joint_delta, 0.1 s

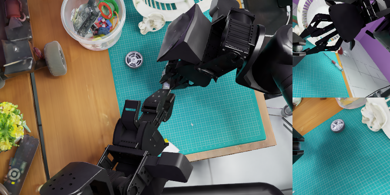R joints -15 -11 18 -68 -121 50 -70, 406 -50 84, -3 50 -87, -53 -74 -41, 14. L joints -10 33 -72 -95 -17 14 20, 368 -32 98, 73 -61 -30, -58 -34 -74, 12. Camera 167 45 1010, 22 -4 -97, -19 -98 0

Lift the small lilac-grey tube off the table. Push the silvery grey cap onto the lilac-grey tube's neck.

R501502503500493506502486 L509516501470499520500488
